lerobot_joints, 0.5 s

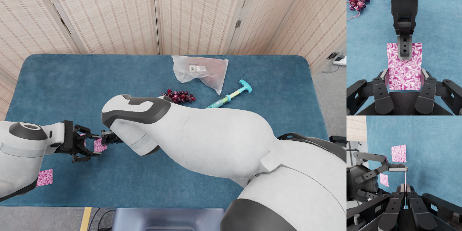R joints 5 31 37 -120 68 151 -82, 422 231 107, -15 75 -65, 12 -64 -76, 2. L joints 6 8 13 -146 -59 130 102, 414 274 83, 12 -63 -77, -98 -19 0, 52. Camera 207 -26 864, 39 1 -92, 2 -100 -1
{"right_j1.pos": 5.3, "right_j2.pos": 30.9, "right_j3.pos": 37.1, "right_j4.pos": -120.2, "right_j5.pos": 68.3, "right_j6.pos": 151.2, "right_j7.pos": -81.6, "right_grip.pos": 2, "left_j1.pos": 6.3, "left_j2.pos": 8.2, "left_j3.pos": 13.0, "left_j4.pos": -146.5, "left_j5.pos": -58.6, "left_j6.pos": 129.7, "left_j7.pos": 101.7, "left_grip.pos": 62}

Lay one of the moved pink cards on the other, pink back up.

{"right_j1.pos": 5.3, "right_j2.pos": 30.8, "right_j3.pos": 37.0, "right_j4.pos": -120.2, "right_j5.pos": 68.3, "right_j6.pos": 151.1, "right_j7.pos": -81.4, "right_grip.pos": 49, "left_j1.pos": 6.3, "left_j2.pos": 8.2, "left_j3.pos": 13.0, "left_j4.pos": -146.3, "left_j5.pos": -58.2, "left_j6.pos": 129.6, "left_j7.pos": 101.7, "left_grip.pos": 15}
